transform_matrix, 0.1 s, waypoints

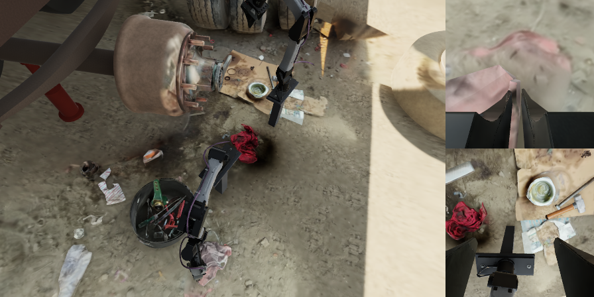R 269 -351 641, 46 0 -89, 2 -100 1, 87. L -208 771 39, -67 60 -44, 60 78 17, 10. Camera -335 738 1387, 31 -41 -86, -80 -60 0
right matrix: 0.887 0.024 0.461 0.269 0.025 -1.000 0.004 -0.351 0.461 0.008 -0.887 0.641; gripper: 0.087
left matrix: -0.445 0.598 -0.667 -0.208 0.150 0.784 0.602 0.771 0.883 0.168 -0.438 0.039; gripper: 0.010

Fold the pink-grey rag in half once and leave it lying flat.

right matrix: 0.887 0.024 0.462 0.270 0.025 -1.000 0.004 -0.351 0.462 0.008 -0.887 0.642
left matrix: -0.355 0.693 -0.628 -0.202 0.403 0.719 0.566 0.792 0.843 -0.052 -0.535 0.050; gripper: 0.008
